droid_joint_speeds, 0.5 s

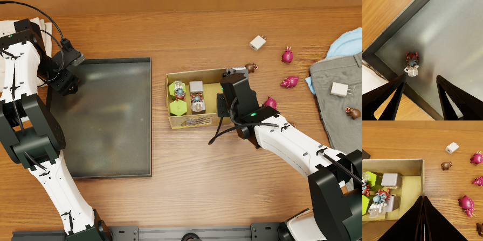R joints 25 95 51 -8 15 17, 385 -116 90, 66 2 -75, 5 -100 1, 4. L joints 18 133 115 -68 7 56, 449 375 58, 9 -11 -99, -62 -78 3, 61. Camera 17 29 898, 34 0 -94, -2 -100 -1

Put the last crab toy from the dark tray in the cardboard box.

[0.00, 0.00, 0.00, 0.00, 0.00, 0.00, 1.00, 0.02, 0.21, 0.11, 0.08, 0.01, 0.13, 0.34]
